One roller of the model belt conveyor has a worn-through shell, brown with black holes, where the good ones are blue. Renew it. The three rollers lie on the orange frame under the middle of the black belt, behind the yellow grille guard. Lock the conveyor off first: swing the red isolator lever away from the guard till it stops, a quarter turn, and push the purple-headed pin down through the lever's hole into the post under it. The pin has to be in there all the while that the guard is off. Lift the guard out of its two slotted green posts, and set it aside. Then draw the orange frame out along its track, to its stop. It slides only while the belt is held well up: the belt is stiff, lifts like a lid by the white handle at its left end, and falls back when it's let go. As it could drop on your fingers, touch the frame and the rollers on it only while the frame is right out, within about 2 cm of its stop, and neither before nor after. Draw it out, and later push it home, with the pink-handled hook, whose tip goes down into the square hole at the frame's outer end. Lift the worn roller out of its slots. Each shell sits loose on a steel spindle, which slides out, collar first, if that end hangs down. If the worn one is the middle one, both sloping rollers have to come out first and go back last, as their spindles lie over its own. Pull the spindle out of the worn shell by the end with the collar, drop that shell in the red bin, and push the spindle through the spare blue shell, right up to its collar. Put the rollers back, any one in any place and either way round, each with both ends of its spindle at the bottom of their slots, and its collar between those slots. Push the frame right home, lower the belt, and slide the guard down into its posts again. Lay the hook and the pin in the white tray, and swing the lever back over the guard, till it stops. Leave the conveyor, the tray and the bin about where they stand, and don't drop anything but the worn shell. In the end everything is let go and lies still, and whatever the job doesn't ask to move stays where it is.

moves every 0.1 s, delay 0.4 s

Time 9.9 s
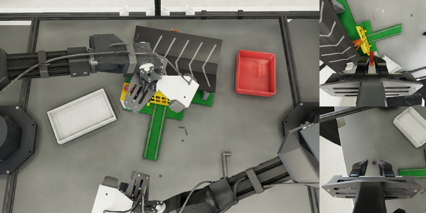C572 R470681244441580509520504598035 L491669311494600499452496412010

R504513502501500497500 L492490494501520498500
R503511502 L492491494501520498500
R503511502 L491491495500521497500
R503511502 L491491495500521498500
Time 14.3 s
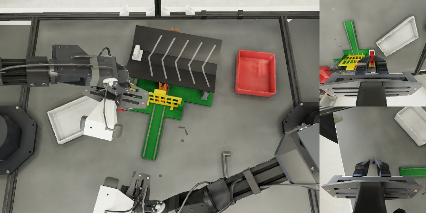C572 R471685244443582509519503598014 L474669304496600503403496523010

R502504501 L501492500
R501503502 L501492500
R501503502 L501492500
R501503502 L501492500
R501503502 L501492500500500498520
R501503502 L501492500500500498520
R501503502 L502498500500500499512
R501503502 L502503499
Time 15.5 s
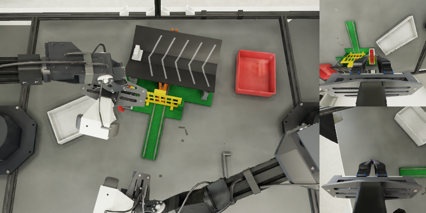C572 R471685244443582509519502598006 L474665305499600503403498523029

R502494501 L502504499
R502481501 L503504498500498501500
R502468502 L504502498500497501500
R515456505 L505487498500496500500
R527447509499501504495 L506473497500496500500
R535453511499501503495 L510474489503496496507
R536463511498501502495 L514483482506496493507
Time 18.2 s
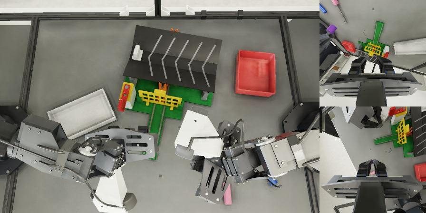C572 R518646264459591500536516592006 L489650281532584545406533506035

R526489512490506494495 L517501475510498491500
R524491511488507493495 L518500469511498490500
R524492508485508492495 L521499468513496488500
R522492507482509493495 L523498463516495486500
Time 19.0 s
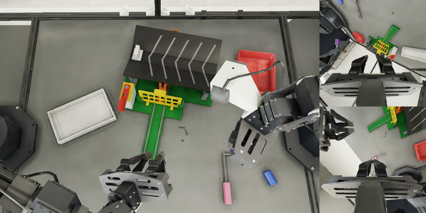C572 R536636273471594481554533578006 L499647266543561566415552508035

R492503495479508498495 L525505492511497490500
R483508493479508499495 L518506500506498494500
R475513494479508499495 L511504501503499496500
R468519494481508500495 L506503498
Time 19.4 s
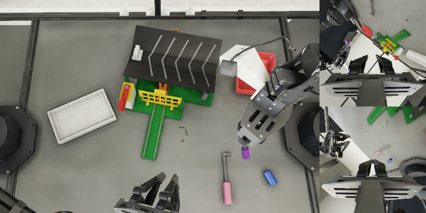C572 R540633274473588462564546561006 L506645255547540579424564513035

R465523493484507501495 L504504496
R466523493486506501495 L503504497
R477517495491504501495 L503504497
R480515497493503500495 L503504497
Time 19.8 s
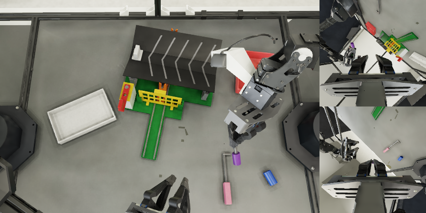C572 R534635273468576444569560542006 L510646255547531583427567516035

R481514496493502500495 L503505497
R482514497493502500495 L503504497
R484511497494502501495 L502503497
R487509498496502501495 L502502497
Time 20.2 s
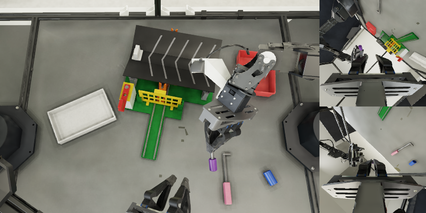C572 R524641271462567436569567529006 L511646255547531583428567516035

R489508498497502500495 L502502497
R491508498497501500495 L502502497
R492507497497501500495 L502502497
R492507497497501500495 L502502497
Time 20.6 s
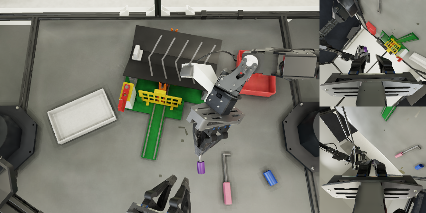C572 R519644270460562433569569523006 L511646254547530583428567516035

R492506497497501500495 L502502497
R494505497 L502502497
R496504497 L502502497
R498503498 L501501499
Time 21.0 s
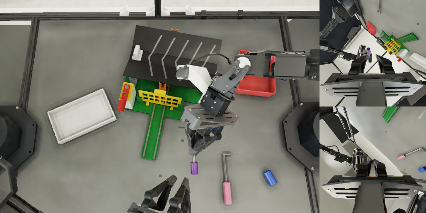C572 R516646270458560432569570519006 L511646254547530583428567516035

R498502498
R499501498
R499501498
R499501498
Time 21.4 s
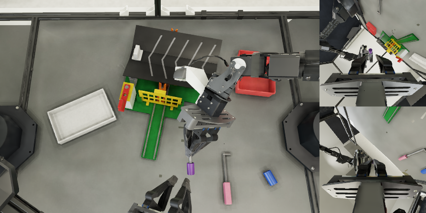C572 R514647270457559431569571517006 L511646254547530583428568516035

R499501498
R499501498
R499501498
R499500498
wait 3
L500501500500501498500
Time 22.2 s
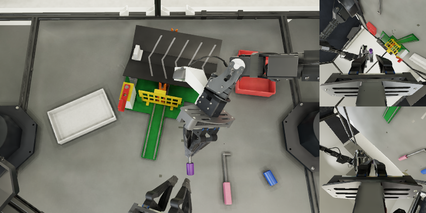C572 R514648269457558431569571517006 L511646254547530583429568516035

L501501500500501496500
L501502502500503492500
L502502504500504487500
L502501506501505484500
L502497507501506482500
L503496508501506481500
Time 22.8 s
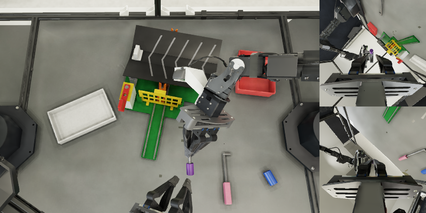C572 R514648269457558431569571517006 L512647254549528582432571516035

L504496509500506481500
L504496510501504487500
L504495512501502493500
L504495512500500495500
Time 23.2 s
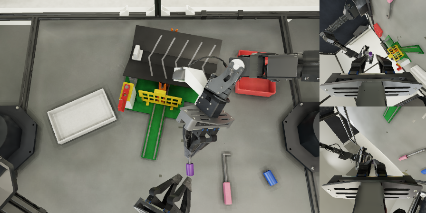C572 R514647269457558431569571517006 L513650255559517579448583521035

L504496512
L504496511
L504497511
L503498509
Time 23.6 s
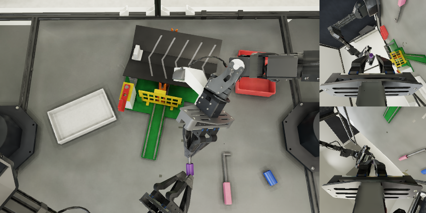C572 R514647269457558431569571517006 L515650257565508576462590523035

L501498506
L500498505
L499498504
L499498504500499500464
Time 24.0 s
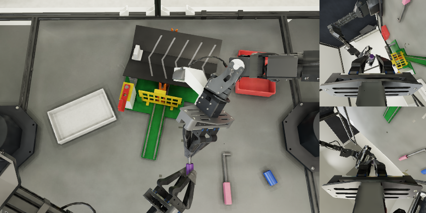C572 R514647269457558431569571517006 L517649259565506576464590523035

L499498504500499500464
L499498504500499500478
L499498504500499500486
L499498503500500500486
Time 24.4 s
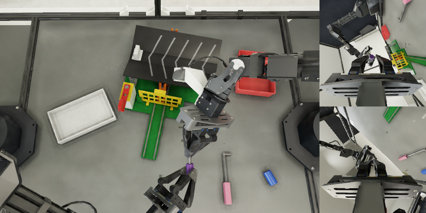C572 R514647269457558431569571517006 L517649260565506576464590523029

L499498503500500500486
L499498504
L499498503
L499498503
L499498503
L499499503
L499498503
L499498503
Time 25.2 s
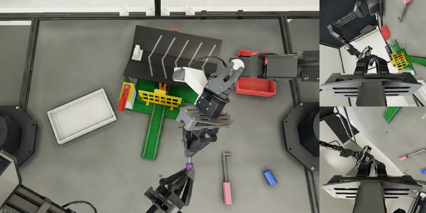C572 R514647269457558431569571517006 L517649260565506575464590524014

L500499503
L500498503
L500498503
L499499503
L499499503
L500498503
R500500500500500500525 L500498503
R500500500500500500525 L500498503
R500500500500500500518 L500498503
L499498501
L499498500
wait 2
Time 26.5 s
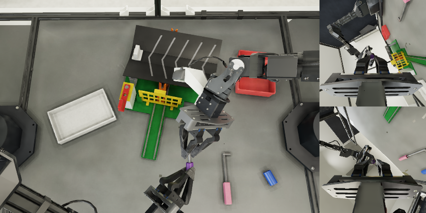C572 R514647269457558431569571517028 L518649260565506576464590524014

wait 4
R501499505
R502496509
R504491520
R506486532
R509474527501502498511
R511463516503503496511
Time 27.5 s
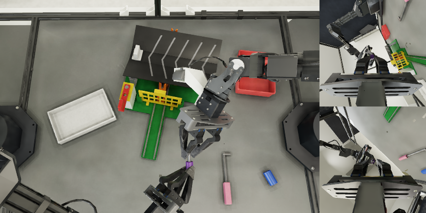C572 R514647269458558430569571517029 L517649261565506576464590523014

R511464506503503496506
R513465498504504494500 L499500502498500501490
R515465492505505492500 L498500503497500501490
R516465487506504491500 L497500504496501501490
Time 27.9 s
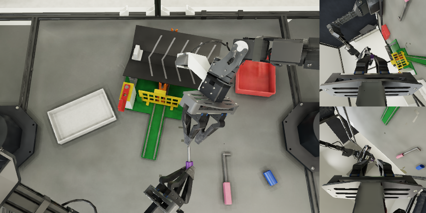C572 R516642276459560431571568517036 L517649261565506576464590523014

R521477482507505488500 L493502510491503504490
R525488479508507485500 L489502516486504506490
R526504478509507484500 L488502519483504506490
R525516479509506485500 L487502520483504506490
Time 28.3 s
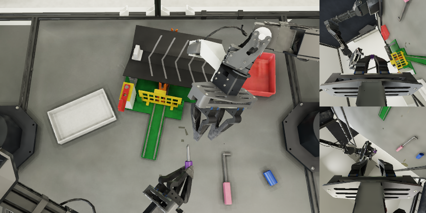C572 R521630275462566436579560515039 L517649261565508575464591521014

R519518487506505488500 L490504515487503505490
R517526489505505489500 L491505513489503505490
R517533490505506489500 L491505512489504506490
R519538487506506488500 L491505513488504506490
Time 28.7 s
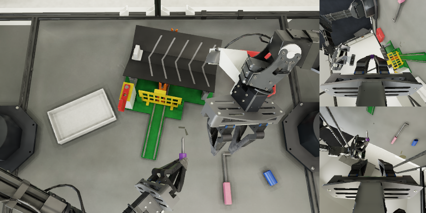C572 R529628268470578445589543513039 L513648266568524569459591508014

R513527491504504492500 L494504509492503505490
R511529494504503493500 L494506509492503505490
R511535494503504493500 L493506509490504505490
R513542492504504491500 L491506512488504506490
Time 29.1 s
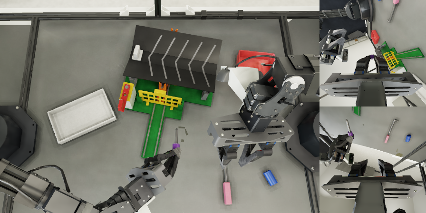C572 R535636263478585451595530509039 L509648271569538562455589496014

R510533495503503493500 L494506510492502505490
R509535496503503493500 L494507509491502505490
R510540496503504493500 L493508509490504506490
R511546495503504492500 L491506511488504505490
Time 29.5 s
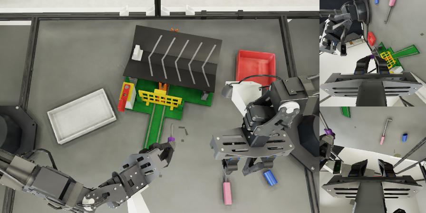C572 R539646259483588455597522507039 L506647274569548554450586487014

R509535497503503494500 L494507510491502504490
R509535498503503494500 L494507508491503504490
R510540497503503493500 L493509509490504506490
R511546496503503493500 L492508511488504506490
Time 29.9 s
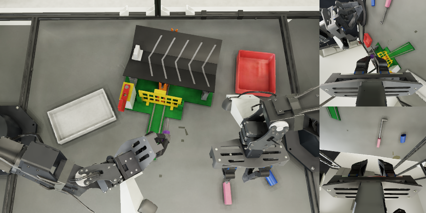C572 R541657256488590458599516505039 L504647278568558545445581479014

R509535498502503495500 L495507509490502504490
R508535499502503495500 L494507509488502505490
R508540500502502495500 L491509510486504507490
R508537500502502496500 L492508511486503505490
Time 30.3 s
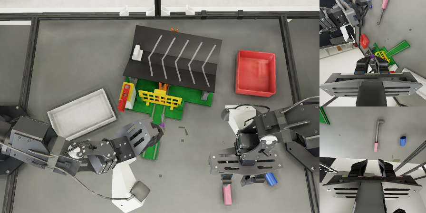C572 R543668255492591460599510503039 L500647282567566535441575472014

R507523501501501497500 L491508514484503505490
R506512502 L490507514481504507490
R506508503 L488507517478504508490
R505506503 L487506518477503508490
